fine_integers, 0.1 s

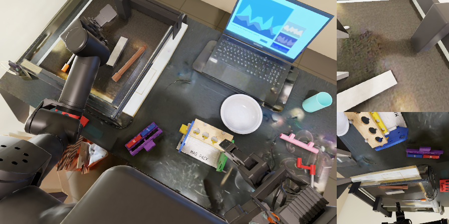R 299 -99 314, 34 69 -64, 15 63 76, 33. L 503 542 134, 43 29 -85, -24 -87 -42, 51. Camera 166 16 899, 24 13 -96, 49 -87 0
29933,-9884,31430,4041,26052,11856,3343,50339,54213,13412,-26708,4706,-5473,5119

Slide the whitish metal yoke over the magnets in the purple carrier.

29958,-9880,31434,4053,26027,11876,3398,48856,52727,10971,-28478,2047,-5137,5176
